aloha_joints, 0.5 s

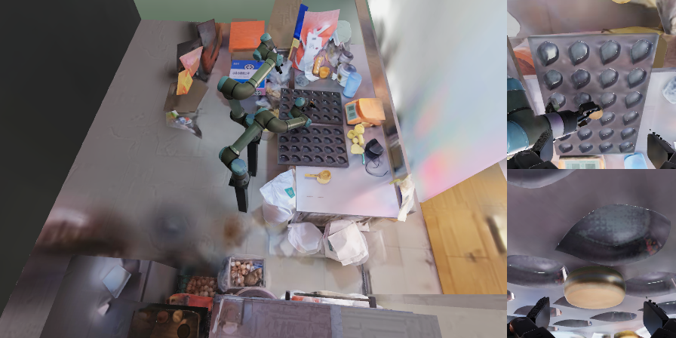R joints 143 -25 54 -168 -84 -5, 459 673 68, 35 67 -65, -89 46 0, 88. L joints 159 -103 98 -100 -117 61, 153 648 412, 50 4 -87, -9 100 0, 88. Camera 302 -1030 1828, -10 45 -89, 97 23 0
[2.769, -1.793, 1.712, -1.737, -2.047, 1.068, 1.00, 2.503, -0.443, 0.941, -2.935, -1.459, -0.094, 1.00]

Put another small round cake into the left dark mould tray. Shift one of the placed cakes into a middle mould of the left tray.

[2.769, -1.793, 1.712, -1.737, -2.047, 1.068, 1.00, 2.458, -0.841, 1.468, -3.068, -1.434, -0.117, 1.00]
